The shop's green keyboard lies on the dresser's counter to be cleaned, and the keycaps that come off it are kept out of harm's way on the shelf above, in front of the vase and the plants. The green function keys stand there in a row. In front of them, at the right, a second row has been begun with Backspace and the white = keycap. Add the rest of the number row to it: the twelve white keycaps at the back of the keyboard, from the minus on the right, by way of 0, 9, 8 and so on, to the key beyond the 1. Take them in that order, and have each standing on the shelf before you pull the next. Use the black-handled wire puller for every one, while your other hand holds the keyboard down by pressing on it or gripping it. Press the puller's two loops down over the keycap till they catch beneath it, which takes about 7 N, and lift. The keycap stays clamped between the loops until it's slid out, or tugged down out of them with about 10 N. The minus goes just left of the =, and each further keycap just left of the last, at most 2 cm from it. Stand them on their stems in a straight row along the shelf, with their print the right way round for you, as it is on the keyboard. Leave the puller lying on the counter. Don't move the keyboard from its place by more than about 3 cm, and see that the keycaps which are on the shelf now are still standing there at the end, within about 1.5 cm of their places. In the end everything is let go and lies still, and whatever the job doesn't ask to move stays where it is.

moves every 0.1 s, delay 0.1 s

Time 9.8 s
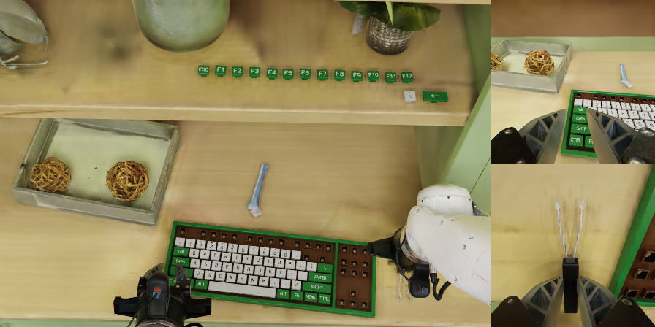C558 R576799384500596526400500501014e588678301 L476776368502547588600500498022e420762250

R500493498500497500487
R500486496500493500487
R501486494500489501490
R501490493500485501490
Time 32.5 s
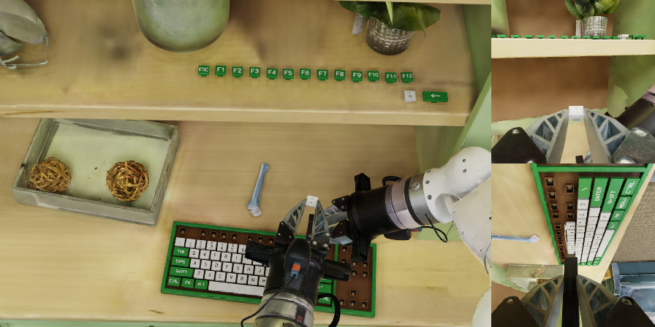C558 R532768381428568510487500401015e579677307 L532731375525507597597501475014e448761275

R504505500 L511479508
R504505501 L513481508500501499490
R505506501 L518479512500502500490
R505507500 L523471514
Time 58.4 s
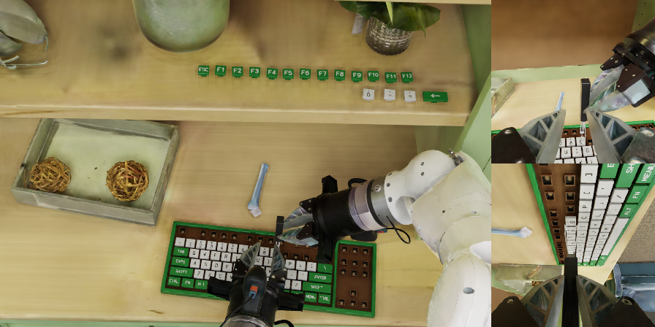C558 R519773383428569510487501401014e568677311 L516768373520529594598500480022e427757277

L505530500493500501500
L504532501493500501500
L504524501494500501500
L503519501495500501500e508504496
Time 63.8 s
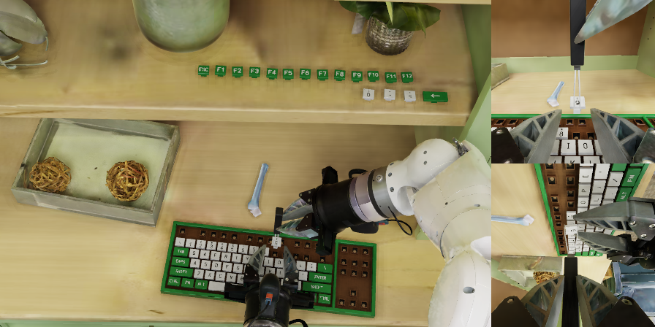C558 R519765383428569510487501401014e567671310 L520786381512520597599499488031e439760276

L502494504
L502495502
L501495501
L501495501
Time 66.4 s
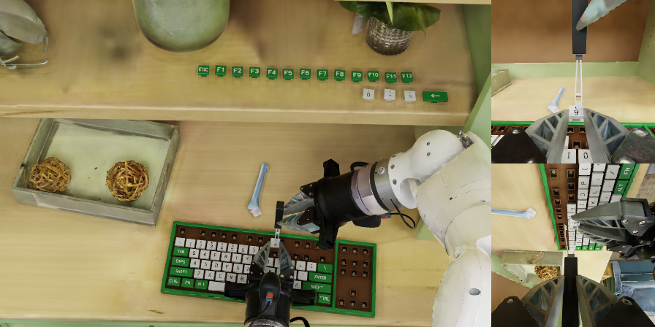C558 R519760383428569510487501401014e567668308 L520783380512517598599499488014e439760276

L496481471501501500490
L498484480
R500502500 L497479491502501500490
R500505500 L496469497503501500490
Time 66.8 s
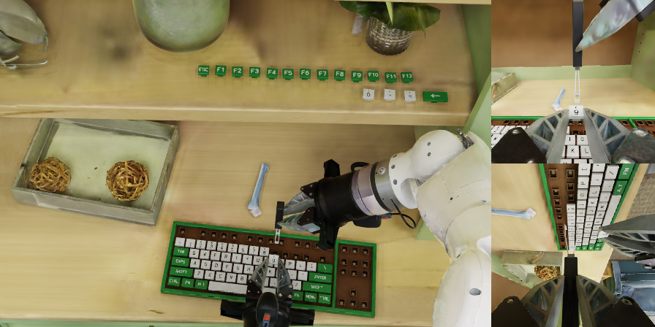C558 R519760383428569510487501401014e567668308 L519777371513516598599500487014e434761273

R500508500 L495462499503502499490
R501509501 L495461500503502499490
R502508501 L495461502504501499490
R502508501 L495461502504501499490
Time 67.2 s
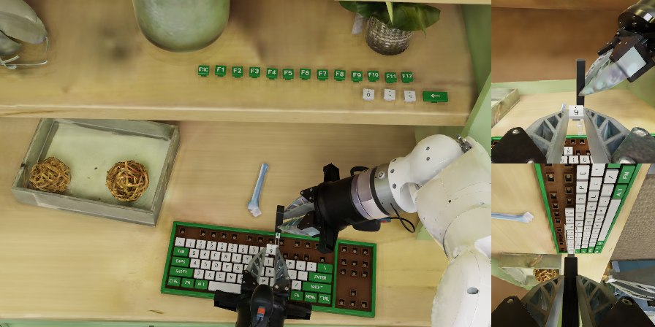C558 R519763383428569509487500401014e567670309 L517763370515513598599500485014e430760274

R501508501 L497461503503501499490e499498503
R502508501 L500461504e503499504
R502508501 L503461504503501499490
R502508501 L507460505503501499490
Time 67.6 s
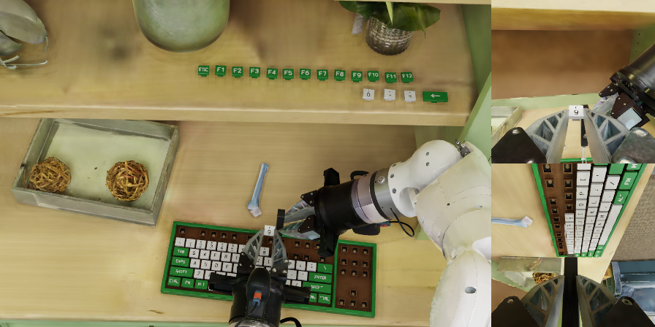C558 R520766382428569509487500401014e567672310 L516749372516510598599501484014e430758276

R502508501 L509461507502501499490
R502508501 L511460508502501498490
R502508501 L513463509
R502508501 L517464510
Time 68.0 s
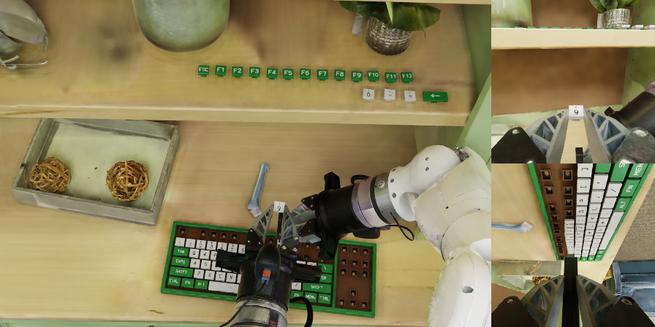C558 R520769382428569509487500401014e567674310 L519735375517508598598501482015e435757281

R502508501 L518466511501501499490
R501505501 L520468513e529494512
R501502502 L521470514e533493511
R500500502 L524471513
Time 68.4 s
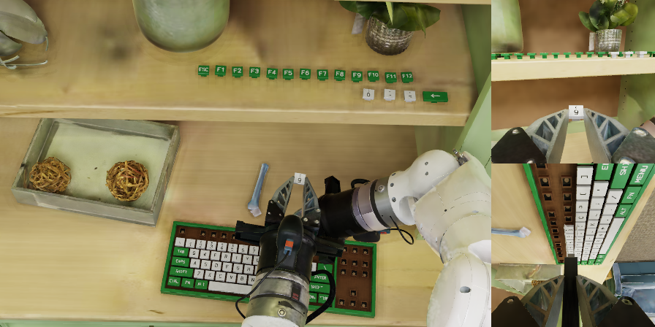C558 R521772382428569509487500401014e567676311 L527723379518507598598501482015e446754287

L523471515
L523473516499500499490
L522473517
L519479523498498499490
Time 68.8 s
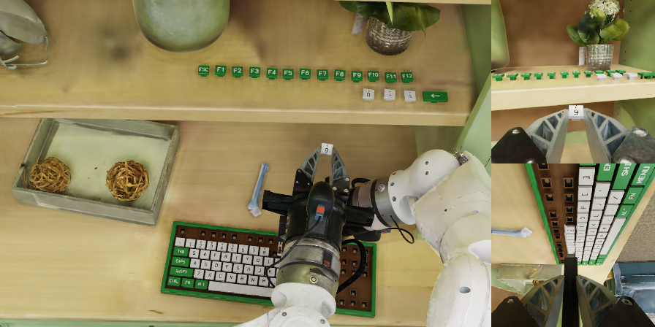C558 R521772383428569510487500401014e567676311 L535712386518508598598500482015e458748293

L515486529496496500490
L513490529496496500490
L509492518498497500490
L506497515498498500490
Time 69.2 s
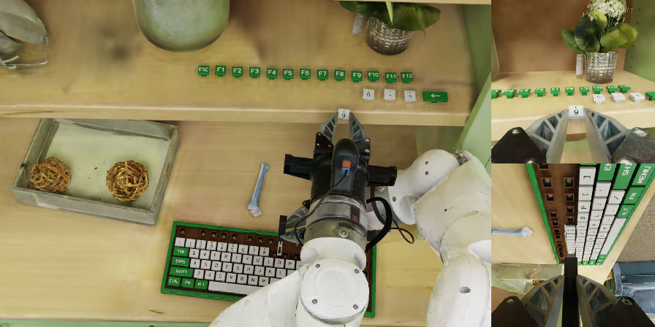C558 R521772383428569510487500401014e567676311 L541708396513512598599500487015e468739298

L505499516497497500490e507483510
L504499516498497500490e506482510
L503497512499498500490
L503499509
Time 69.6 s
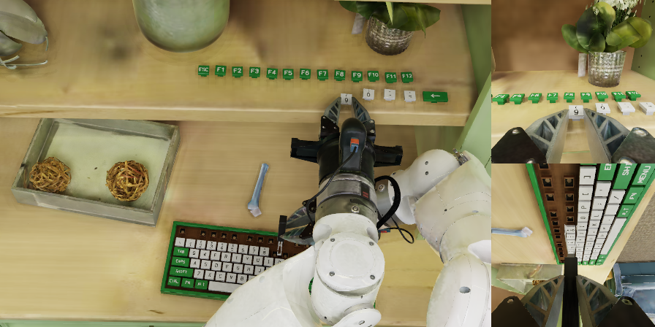C558 R521772383428569510487501401014e567676311 L542708403509516598600500491015e472733301

L503498507499499500490
L502498505
L503500502e498492505
L502503502e495494506
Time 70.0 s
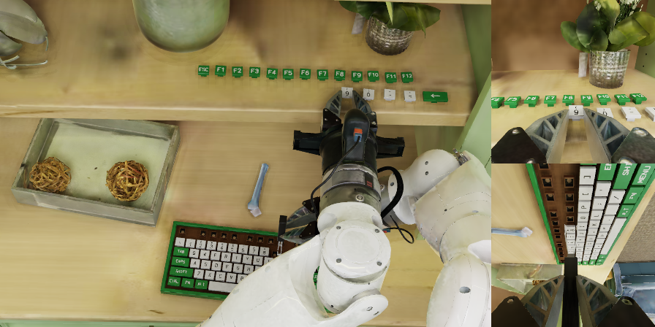C558 R521772383428569510487501401014e567676311 L543708405508517598600500492015e473731302

L499505503
L499506502
L500503501
L500502500
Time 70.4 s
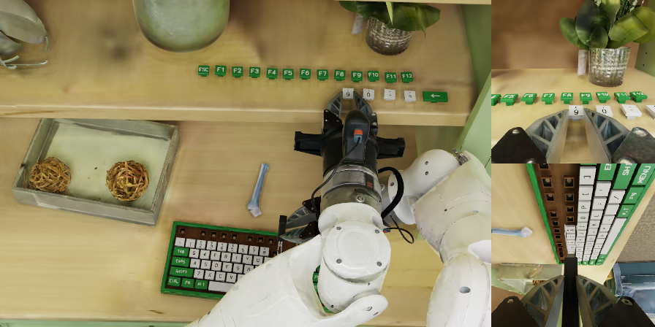C558 R521772383428569510487501401014e567676311 L543709406508517598600500492015e472730303

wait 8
L500501500499500500514
L500501500499500500508
hold
L500498500
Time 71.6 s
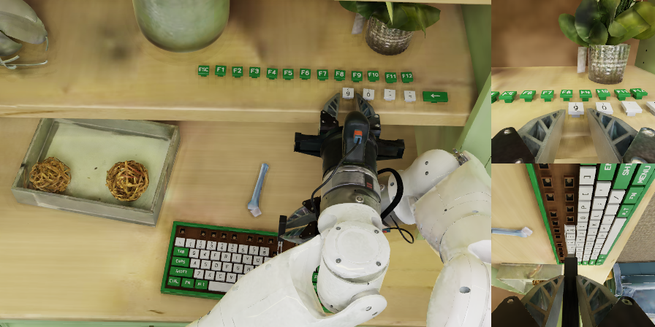C558 R521772383428569510487501401014e567676311 L543711406508518598600500492023e472730303

L500498500
hold
L500495496
L500492491
L501492480503503499500
L499495472505505499500
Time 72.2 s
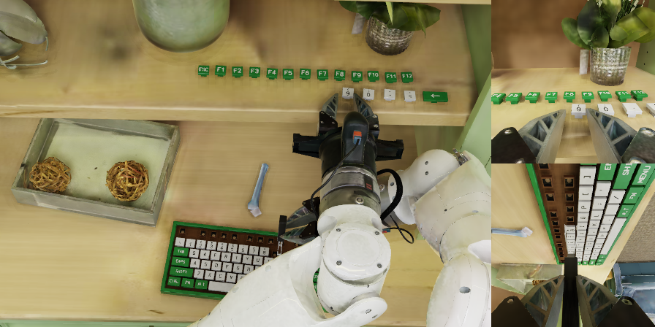C558 R521772383428569510487501401014e567676311 L542709404508517598600500492022e471731303

L492504468505506500500
L488507467505506500500
L486509467505506500500
L492506480503503500500
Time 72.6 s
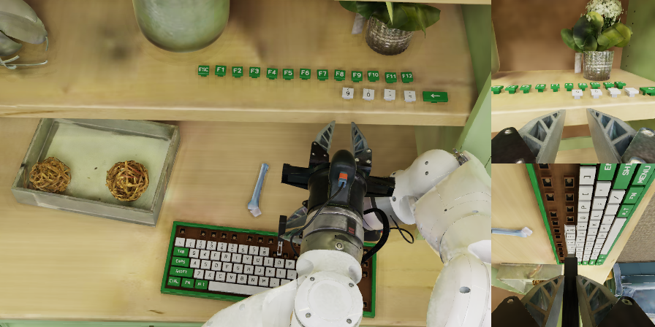C558 R521772383428569510487501401014e567676311 L539709391516510598599500484022e462740299

L488513488
L482519487501501500500
L476526485
L485517490e484517484
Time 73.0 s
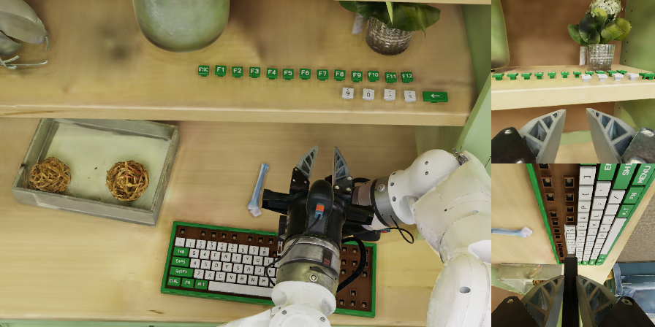C558 R521772383428569510487501401014e567676311 L533715385518508598598500482022e453746295

L486516491e486516483
L482521489
L477527489
L485518492
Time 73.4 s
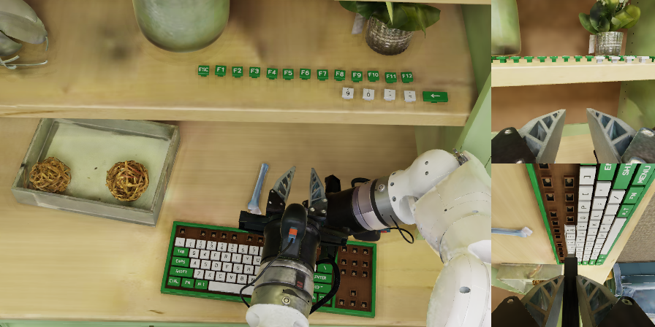C558 R521772383428569510487501401014e567676311 L526723381518508598598500482022e444752289

R498501500 L486519492
R496501501 L484523490499501500500
R495501501 L480531489
R497500500 L487518492e485506485
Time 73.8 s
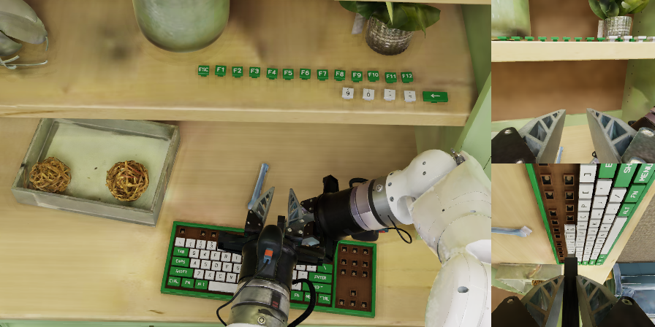C558 R520772383428569510487501401014e567676311 L519732378518509598598500482022e435755284

R497500501 L490522493497500501500e489506485
R495500501 L489528493496500500500
R494500501 L487533493496500500500
R496500500 L492522494
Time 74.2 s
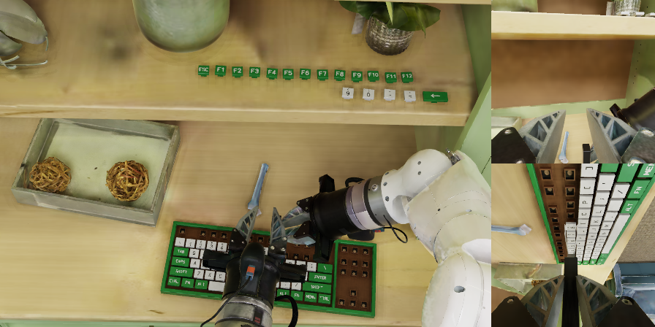C558 R518772383428569510487501401014e566676311 L513742375517512598598500482022e429757278

R497501500 L496523496496501501500
R496501501 L497530496494501501500
R494501501 L496537496493501501500
R496500501 L497524497496501501500
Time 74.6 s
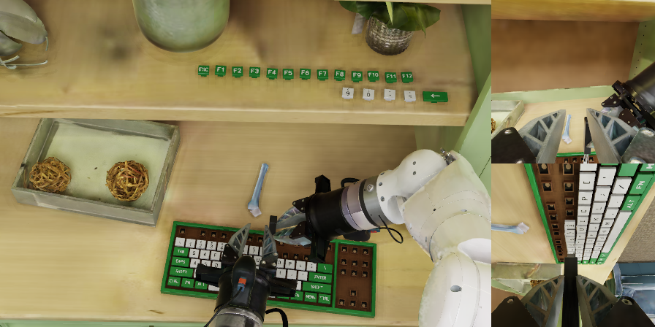C558 R516772383428569510487501401014e565676312 L511753374518519597598499482022e426758275

R497500501 L500525499495501501500
R496500501 L503532499493501501500
R494501501 L503538499492501502500
R496500501 L504523499495501501500
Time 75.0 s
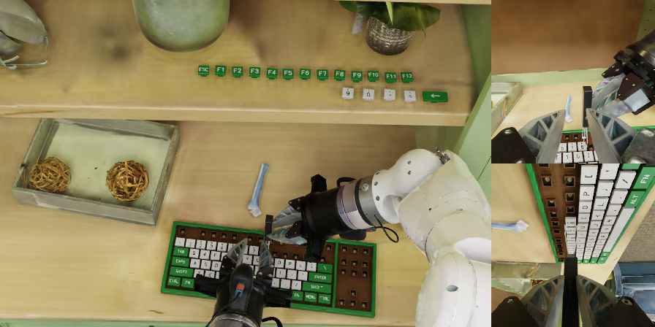C558 R515773384428569510487501401014e565676312 L511766373518528594598500481022e425758273

L505523500495500500500
L507530500493501500500
L506532500492501501500
L504523500495500501500
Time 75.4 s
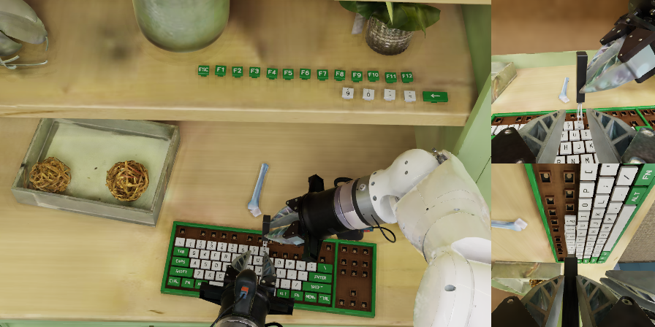C558 R514773384428569510487501401014e564676312 L512777373518536591598500481022e427759272

L504518500496501500500
L504517499496501500500
L503514500497500501500
L504511499497501500500
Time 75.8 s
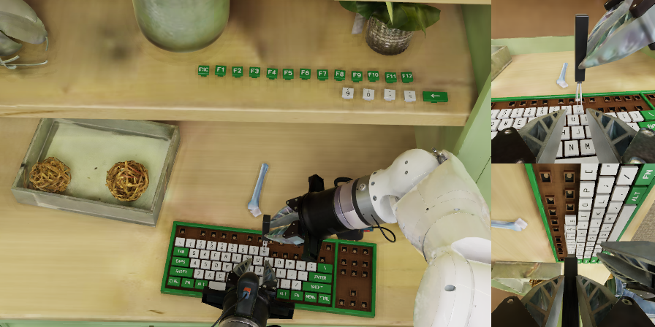C558 R514773384428569510487501401014e564676312 L513785374518542589598500480022e428760272

L504509499
L502507500498500500500
L502507500
L503506500498500500500
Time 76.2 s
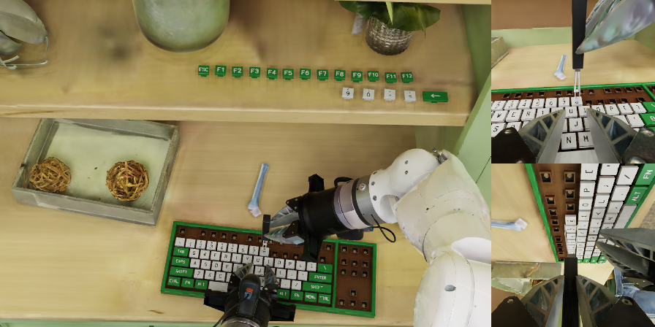C558 R514773384428569510487501401014e564676312 L513789374518545588598499480022e429760272

L502506500
L502505500
L502502500
L502500499
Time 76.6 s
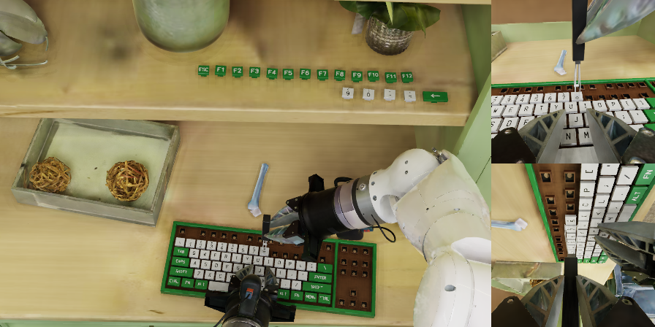C558 R514773384428569510487501401014e564676312 L513791374518546587598499481022e430760272

L503500499
L503500499
L503500499
L503499499
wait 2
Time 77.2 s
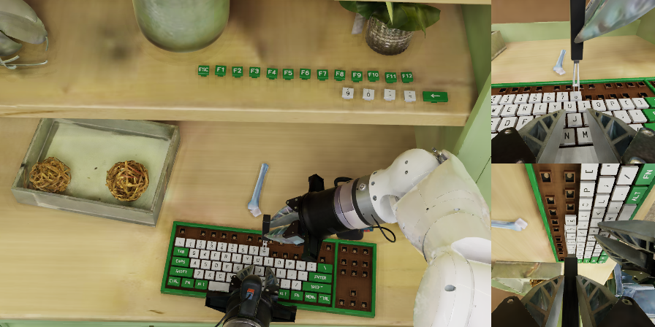C558 R514773384428569510487501401014e564676312 L514791374518546587598499480022e430760272

hold
R500502499 L500504500499501500509
R501505499 L500508500499501500509
R501506500 L498509500500500501506
R501507500 L497509500
R500506500 L498507500
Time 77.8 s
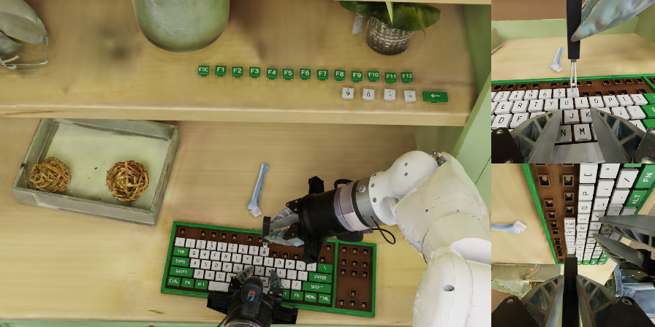C558 R514774384428569510487500401014e564677312 L515794373519546587598499479031e430760272

R500507500 L498505501
R500508500 L498504500
R500509500 L498504500
R500509499 L498504499
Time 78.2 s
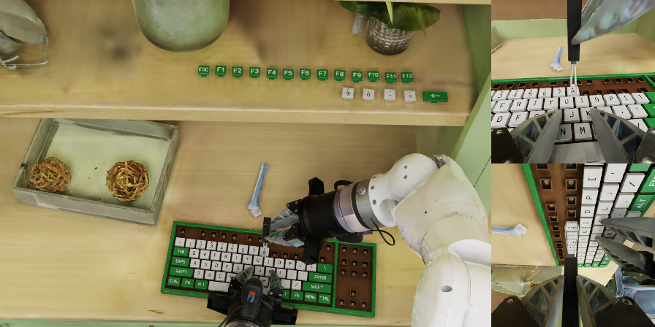C558 R514776384428568510487501401014e564679313 L515794374519546587598499479031e430760272

R500509497 L498504499
R500505499 L498504500
R500503499 L498504500
R500499499 L498504499
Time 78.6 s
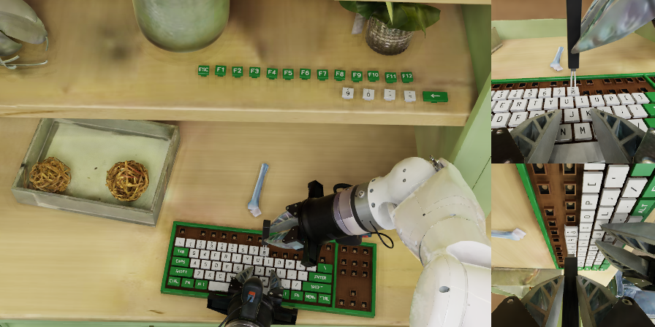C558 R514778384428568510487501401014e564680313 L515794374519546587598499479031e430760272

R500496498 L498503499
R500492499 L498503499
R500490500 L498504499
R500485500 L498504499
R500483499 L498503499
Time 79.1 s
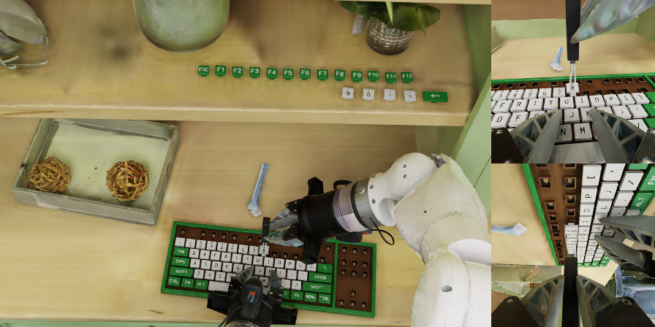C558 R514775384428569510487501401014e564678312 L515794374519546587598499479031e430760272

R501481500 L499499501502499500500
R502481500 L499495503504498499500
R502486500 L499492504506498499500
R502491500 L501488505508498499500
